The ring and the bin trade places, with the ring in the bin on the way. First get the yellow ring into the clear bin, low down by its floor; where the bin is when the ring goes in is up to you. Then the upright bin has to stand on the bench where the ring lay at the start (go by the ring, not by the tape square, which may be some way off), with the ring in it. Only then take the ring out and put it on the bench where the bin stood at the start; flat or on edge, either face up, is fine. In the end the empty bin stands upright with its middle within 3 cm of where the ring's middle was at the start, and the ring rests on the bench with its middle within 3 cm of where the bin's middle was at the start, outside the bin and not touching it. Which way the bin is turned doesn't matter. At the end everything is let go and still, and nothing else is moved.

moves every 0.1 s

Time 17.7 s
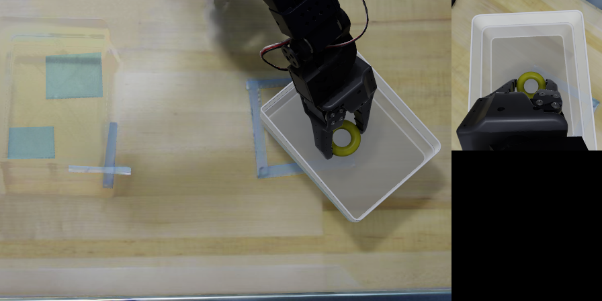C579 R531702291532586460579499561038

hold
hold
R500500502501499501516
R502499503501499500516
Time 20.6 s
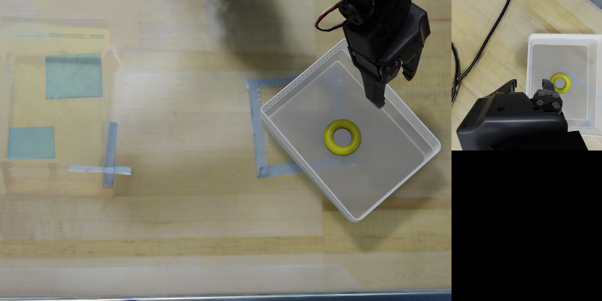C579 R541686301532591473574494567033

hold
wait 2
R499512499
R499523498
R495529497500501501479
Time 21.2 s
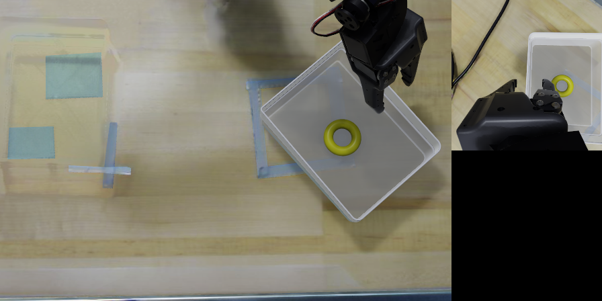C579 R541691300533590472574494567029

R493528496501501502479
R494519497501501502487
R497509499500500501485
R498503500500500501487
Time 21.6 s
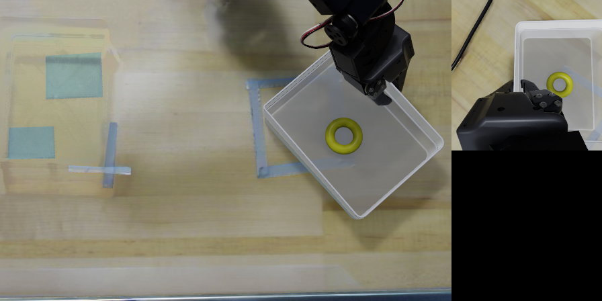C579 R540697299532590471575494566004

R498502500
R499503501
R499502500
R498502500
R499496500
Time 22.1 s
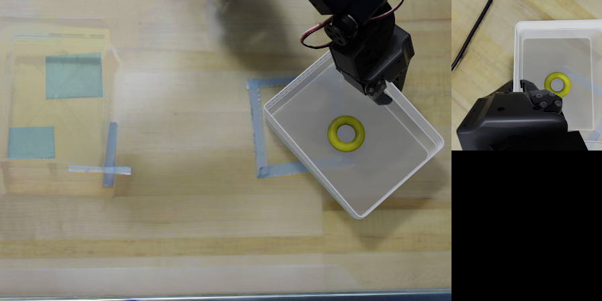C579 R540697299532590471575494566004

R499490500
R499481500
R500474499
R502483499
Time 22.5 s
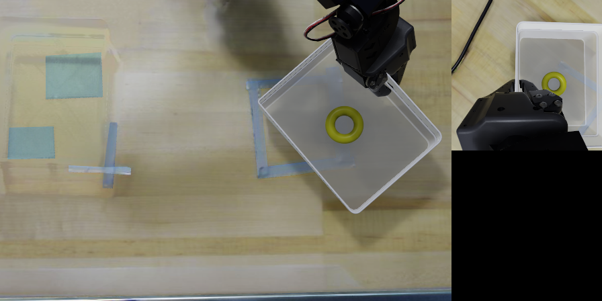C579 R539692300529592474576495565003

R503490497497499497498
R501495498
R501496498
R501496499
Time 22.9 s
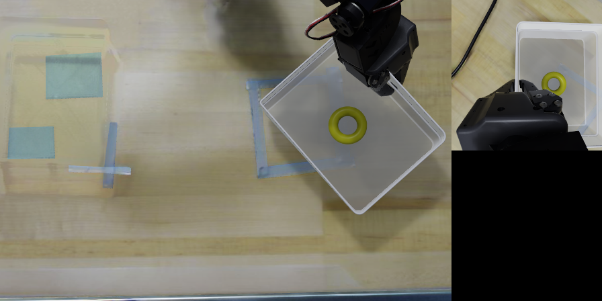C579 R539691300529592473575495566003

R501496499
R501497499
hold
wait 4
R496496495500502500498
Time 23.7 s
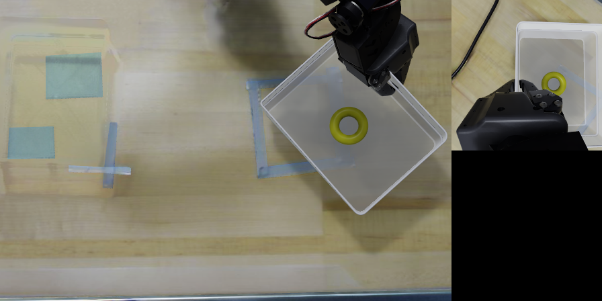C579 R539690299530591472575495565003

R492492491500505500498
R484493485500509500498
R479496480500512500498
R474498479500514500498
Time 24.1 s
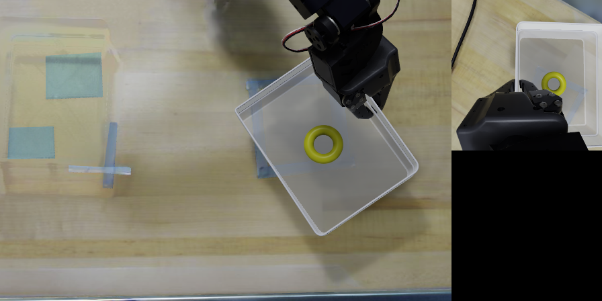C579 R531687292526591467585495553003

R473499481500513501498
R478500486500510501498
R477501488500511500498
R472501486500513500498
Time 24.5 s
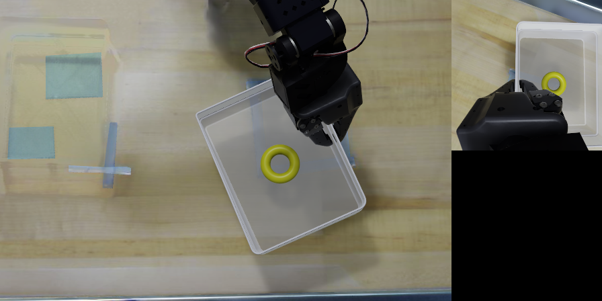C579 R520687285519591463593496537003

R475501488500511501498
R475501491500510501498
R470501490500513501498
R474501491500511500498
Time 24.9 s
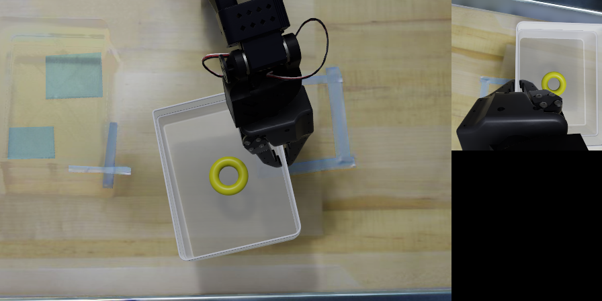C579 R508687281511591461598497520003

R475501492500511500498
R470501491500513501498
R474501492501511501498
R475500493501510501498
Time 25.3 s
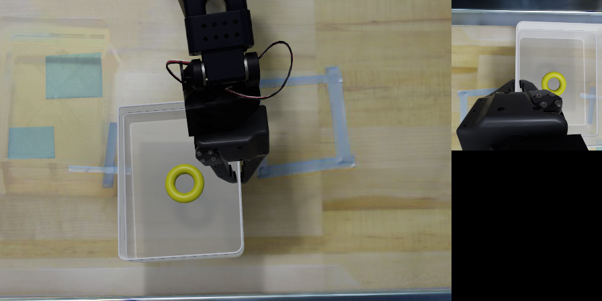C579 R497687277504591458600498503003

R469501492500512501498
R471502493501512500498
R473502493501511500498
R469501491500511501498
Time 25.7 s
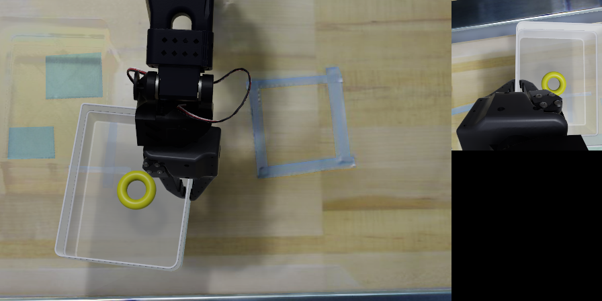C579 R484687274495591458599498486003

R469502491501511501498
R470503491501511500498
R468505491501511500498
R469505491501510500498
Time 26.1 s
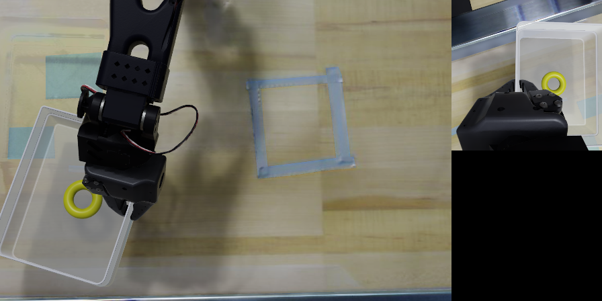C579 R470688270488591460595499469003

R483503494501505500498
R489509497500503500498
R489516498501503500498
R489516500501503500498
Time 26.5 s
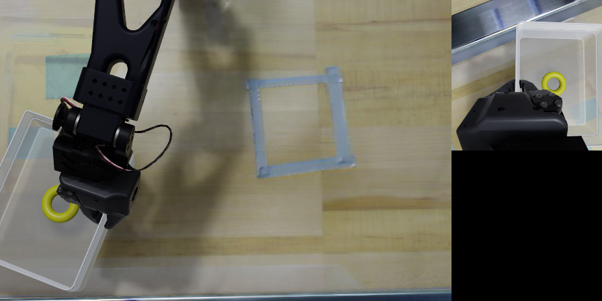C579 R465692269486591462593500464003

R492512498500503500498
R495510499
R497509500
R499509500
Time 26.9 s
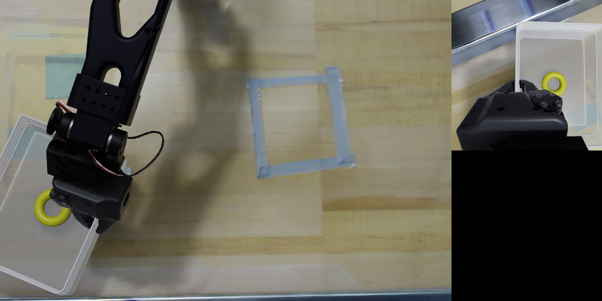C579 R463694268484590460593500462003

R500511501
R500511501
R501512502
R501513502
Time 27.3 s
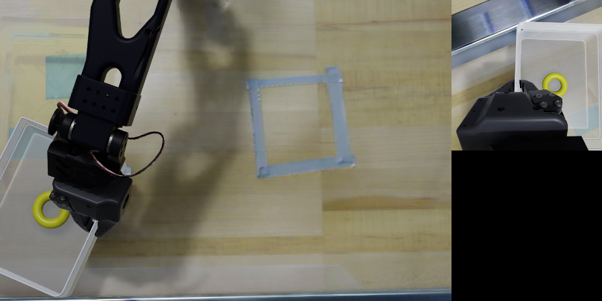C579 R462695267483589458593500462003

R501512503503500499498
R502510503503500499498
R502510503503501499498
R502509503503500499498
R502510503503500499498
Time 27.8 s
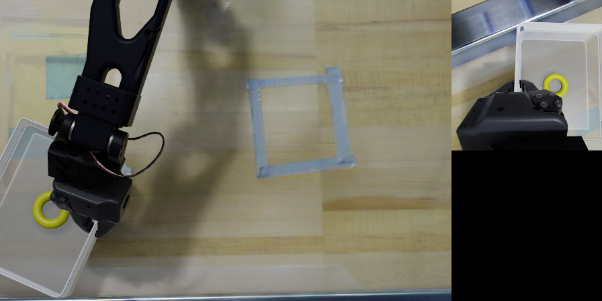C579 R462696267483589458593500462003

R501509503503501499498
R502508503503500499498
R501507503
R501506502
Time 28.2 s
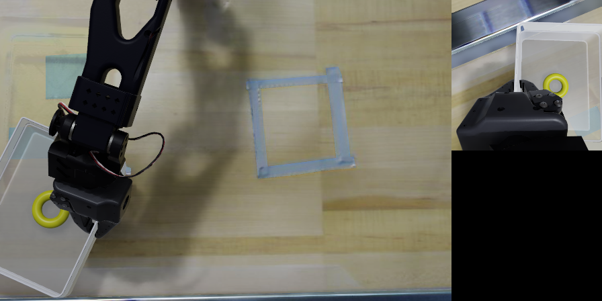C579 R462696267483589458593500462003

R501505502
R500503502
R501503502
R501503501
R500502501
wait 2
R503500500500499500524
R505498498500498500524
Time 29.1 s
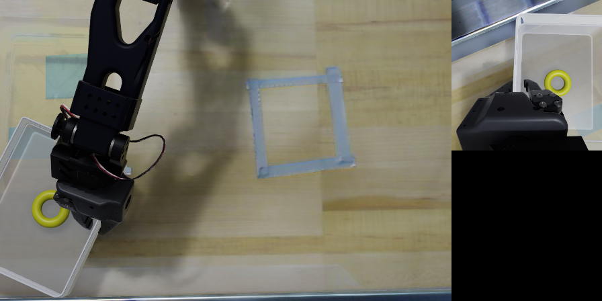C579 R463700269485592463593500463016

R505486497499498500517
R503469492495498502500
R502458491493499502500
R500448491492499502500
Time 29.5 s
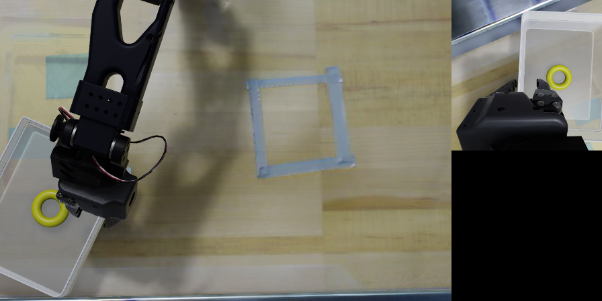C579 R464694269487593467593500463026

R493458497490502504530
R488472502487504504530
R492481502490503503518
R492486502491503503500
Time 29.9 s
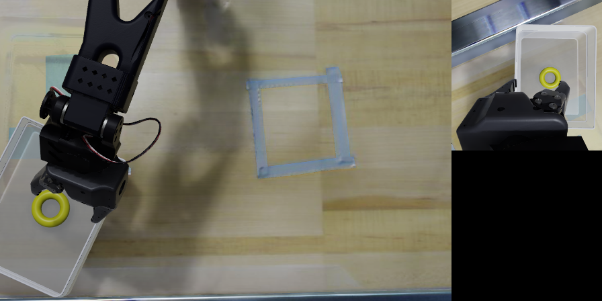C579 R462688270484591461592500461055

R490488502490503504500
R490488503490503504500
R492487501491503504500
R492487501491503504500
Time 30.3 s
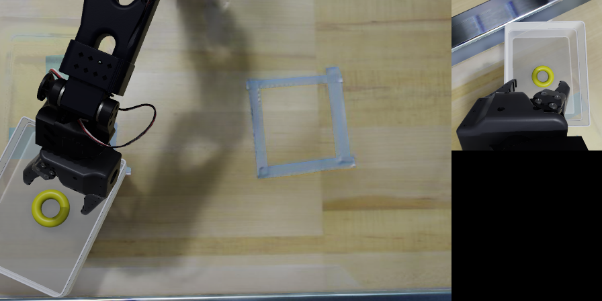C579 R459690273480588457590499457055

R492487501491503504500
R492487500492502504500
R492486499491502504500
R495485498492502503500
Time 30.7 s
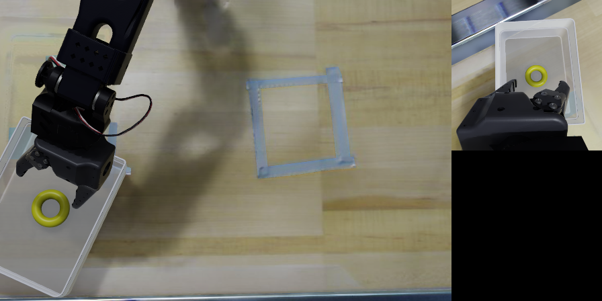C579 R457690274477586454589499454055

R497485497494501503500
R497485496494500503500
R497485496494500503500
R497485496494500503500
R497484496494500503500
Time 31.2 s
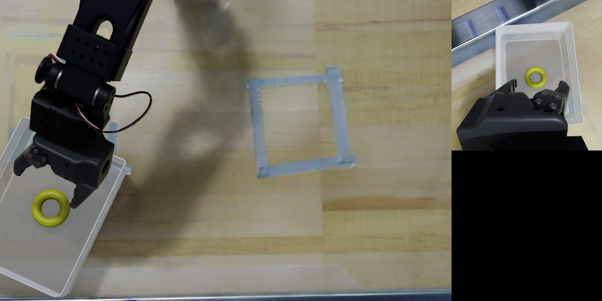C579 R457689274476584452589499454055

R498490497496500502500
R499494499
R499496499
R499498499
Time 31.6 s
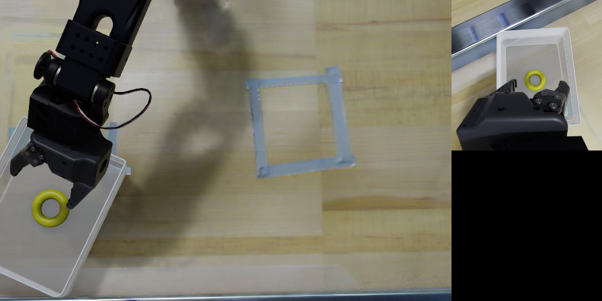C579 R457687273475583450589499454055

hold
hold
R499507498502500499500
R498515497505501498500
R497527496509501496500
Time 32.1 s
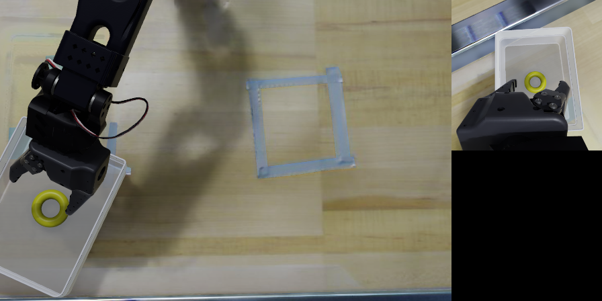C579 R456690272476585452589499454055

R496533495510501495500
R498523498507501496500
R499515501504500498500
R499519502503501498500
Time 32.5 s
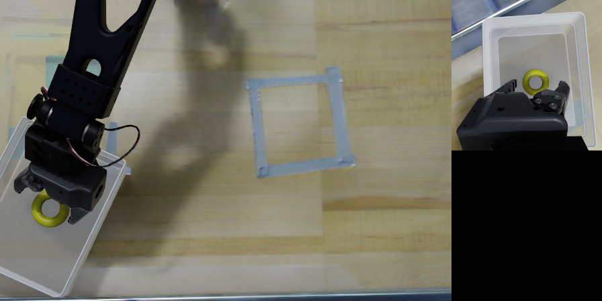C579 R455700271479589460588500453055

R499519503503501498500
R499512502
R500507502501501499466
R501506503502501499466
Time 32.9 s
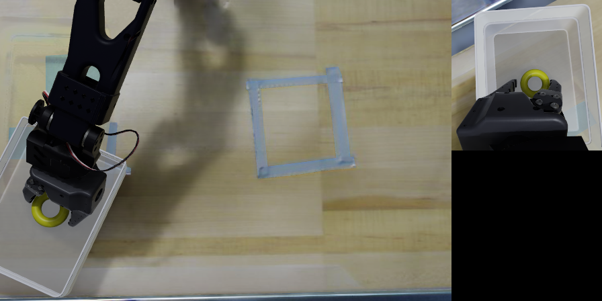C579 R454702271479589460588500453040

R501505503502500499478
R502507503502500499484
R502507503502500499484
R502506503503500499484
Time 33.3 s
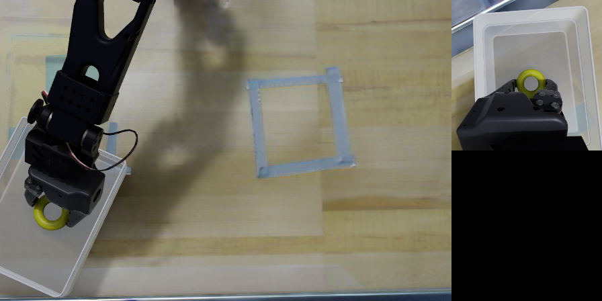C579 R454702271478589459588500453038

R502494503
R502481502
R500460499
R498443494497500501490
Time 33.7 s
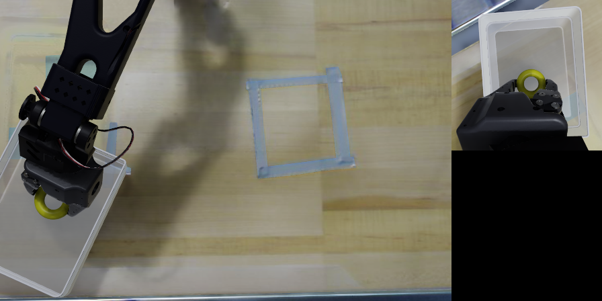C579 R455694273481592466588500452038

R497461494495500502490
R498487497496500502490
R499495499
R499495498
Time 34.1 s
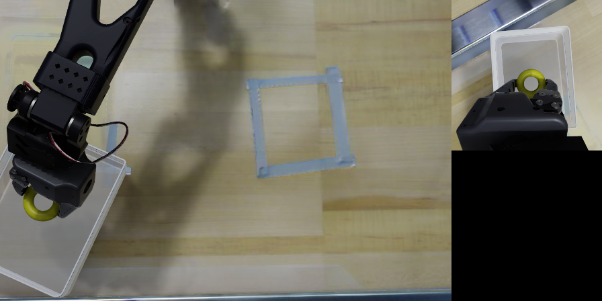C579 R455688272480591464588500452038

R499496498
R498495498
R499496499
R500498499
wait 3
R510495497500496500490
R520491494500492500490
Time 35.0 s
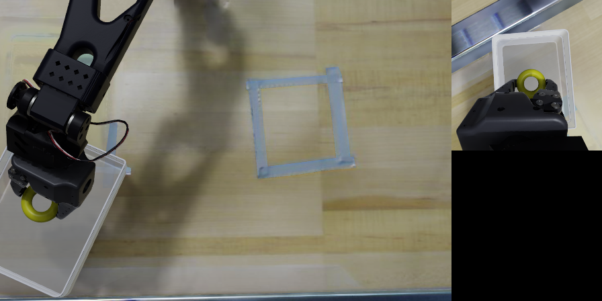C579 R456686271480590462589500454038

R530492493500489500490
R535495494500487500490
R536498495501487500490
R536500497501487500490
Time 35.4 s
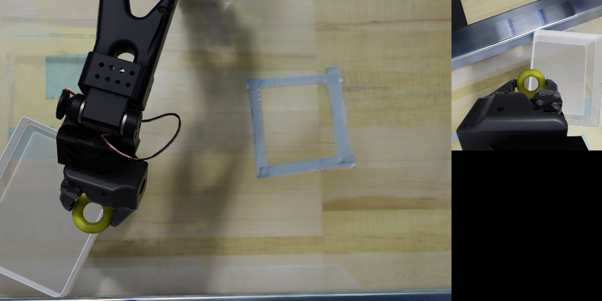C579 R470684268488590459595499470038

R537500499501486500490
R536500500501486500490
R535500502500487500490
R536500504500486500490
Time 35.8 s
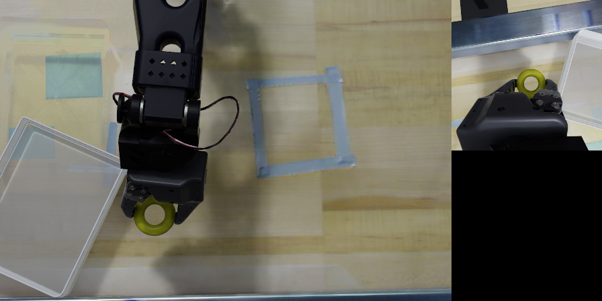C579 R485683268496590457599499489038

R534501504501487500490
R534501506500487500490
R535501510500486500490
R532501510501487500490
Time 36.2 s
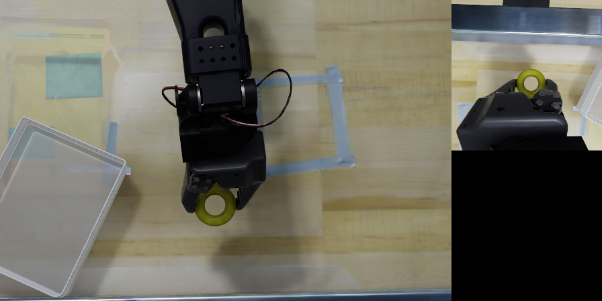C579 R499683271504590457600499508038

R531502512501487500490
R533502514500486500490
R530502513500487500490
R528504516501487500490
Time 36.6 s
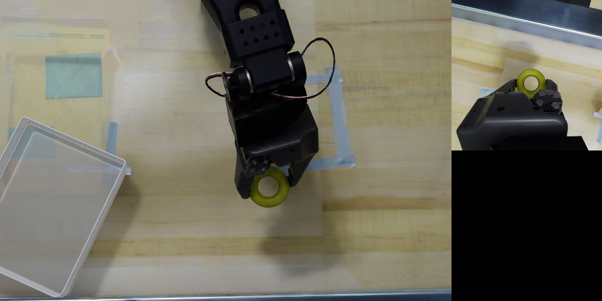C579 R511683276512590459596499527038

R529506519501486500490
R526506517501487500490
R524508518501487500490
R525511522500486500490
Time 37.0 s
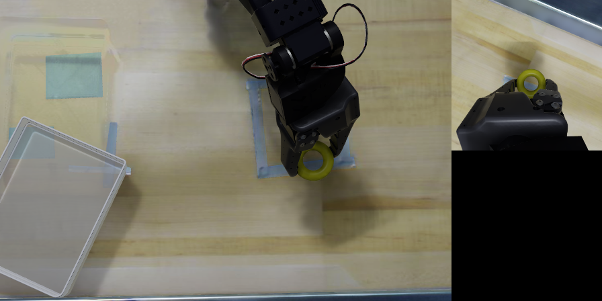C579 R523686284520590462589499545038

R522512522501487500490
R516519517501490500490
R512525513501493500490
R508524512502494501490
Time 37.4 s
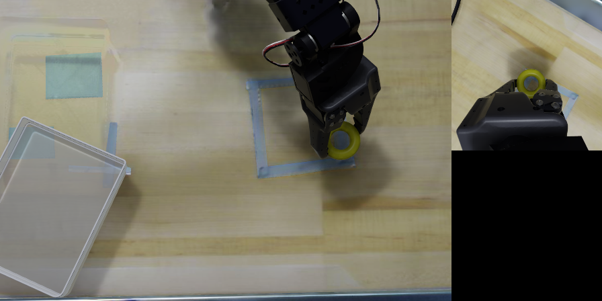C579 R529693289526589464582499557038

R506520510502495501490
R504514507501497501490
R502513505
R501513503
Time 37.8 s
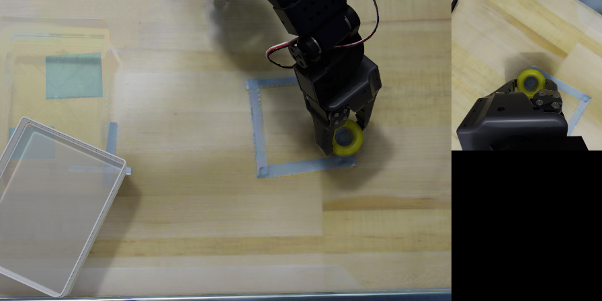C579 R531698291527589465580499559038

R500512503
R500510503
R500510503
R500510503
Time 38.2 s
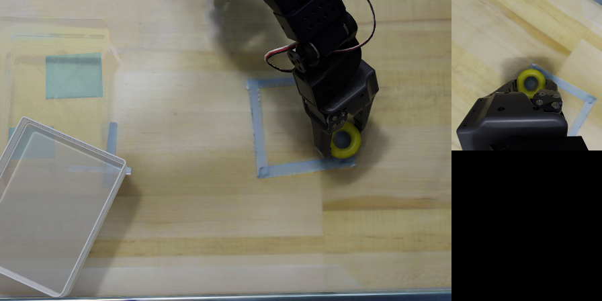C579 R531702291527589465580499560038

R500510503
R500508503
R500504503
R500504503
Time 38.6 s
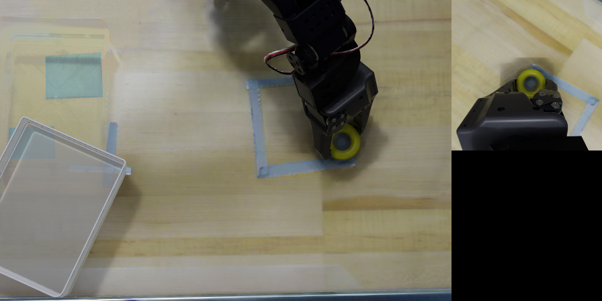C579 R531703291528589464580499560038

R500504504
R499504504
R499504503
R500504503
R500503503
R499503502
R499503502
R499502502
R499502501
R500502501
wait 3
R501500502500499500518
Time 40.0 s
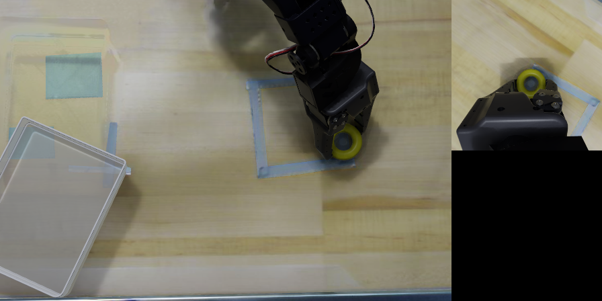C579 R532703291528589464580499561039

R502499502500499500518
R500491501500499500513
R498484498
R498471500497501497500
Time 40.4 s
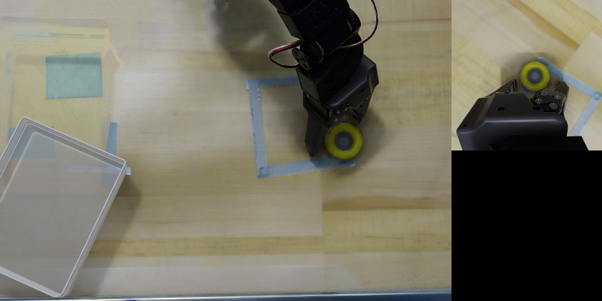C579 R531701294525592469579499562054

R497459500493501494500
R494458503489501491500
R490462508487500489500
R493475505491500493500
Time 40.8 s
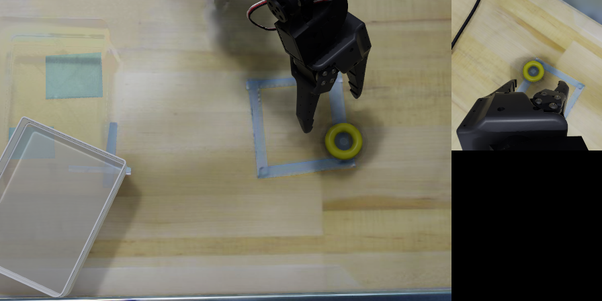C579 R528688297534585460579498562054

R499488498496501496500
R500493496497501497500
R500492496496501497500
R501491496496501497500
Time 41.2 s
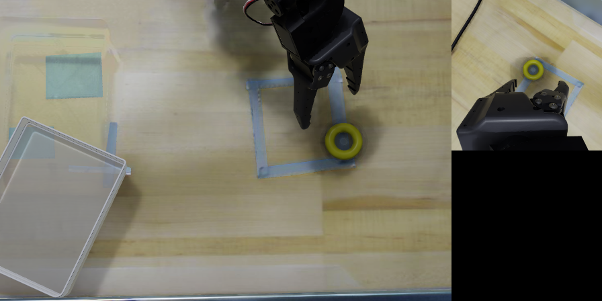C579 R528688298534585460579498562054

R501492496497500498500
R501493496497500498500
R500495498
R501497499
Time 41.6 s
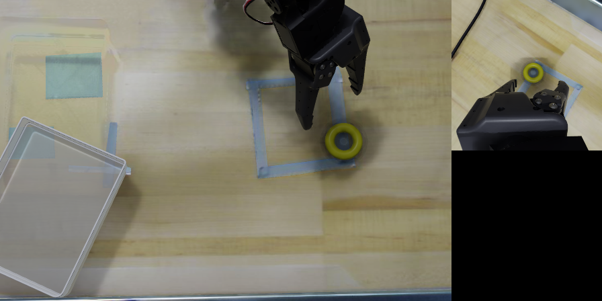C579 R528687297536583458579498562054

hold
hold
hold
hold
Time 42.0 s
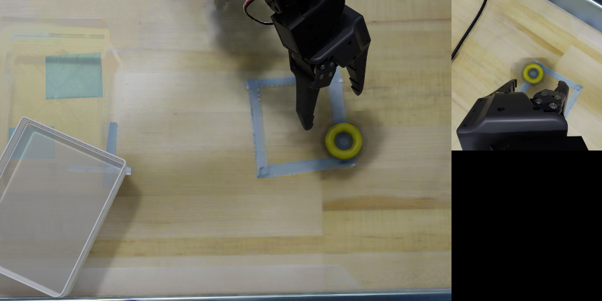C579 R528686297536583457579498562054

hold
hold
hold
hold
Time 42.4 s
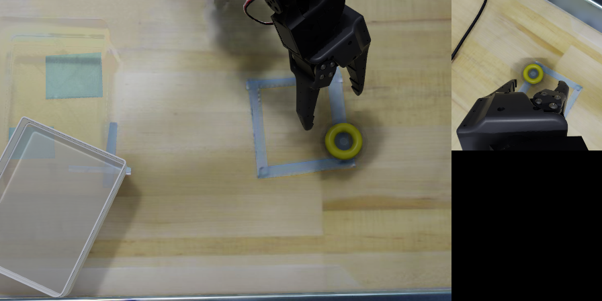C579 R528686297536583457578498562054

hold
hold
hold
hold
